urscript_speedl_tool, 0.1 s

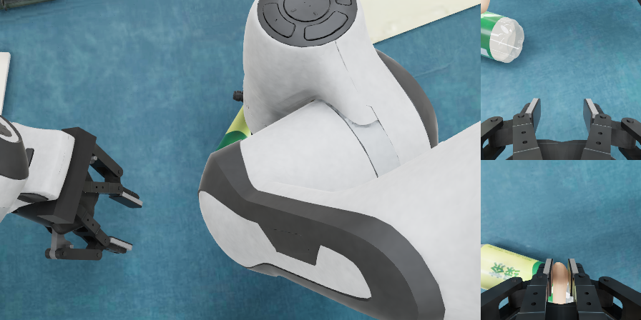R 48 728 259, 1 100 0, -16 0 -99, 16. L -139 773 204, 57 82 -11, -18 -1 -98, 45. Camera 838, 0 94 34, 100 0 0

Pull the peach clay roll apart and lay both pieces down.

speedl(in_tool([-0.100, 0.102, 0.040, 0.00, 0.00, 0.00]), a=5) # right
rq_move(255) # right
speedl(in_tool([0.000, 0.000, 0.000, 0.00, 0.00, 0.00]), a=5) # left
rq_move(122) # left
